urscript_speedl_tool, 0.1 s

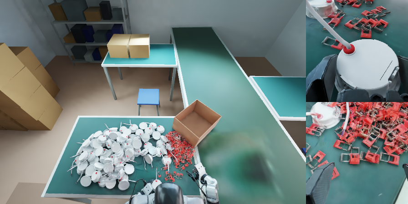R 251 1002 252, -44 62 64, 85 7 52, 76. L 12 1057 163, 78 34 52, 57 -3 -82, 64. Camera 1085, -1 76 65, 100 1 0

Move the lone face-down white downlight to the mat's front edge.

speedl(in_tool([0.009, -0.029, 0.039, 0.08, 0.02, -0.06]), a=5) # right
rq_move(16) # right
speedl(in_tool([-0.016, 0.017, -0.002, -0.10, -0.03, 0.04]), a=5) # left
rq_move(87) # left
